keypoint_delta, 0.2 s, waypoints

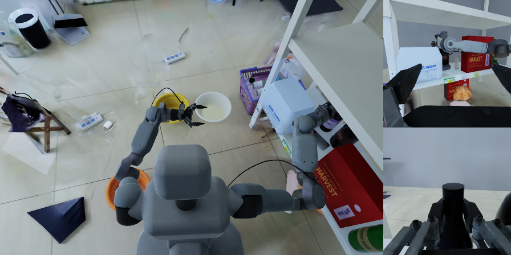R 811 989 714, 91 -1 41, 41 0 -91, 27. L 67 1027 672, 96 -21 -16, -17 0 -99, 101. Camera 1618, -1 86 50, 100 1 0

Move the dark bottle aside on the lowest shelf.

R501503501487500528513501467 L500500500500500500500500500
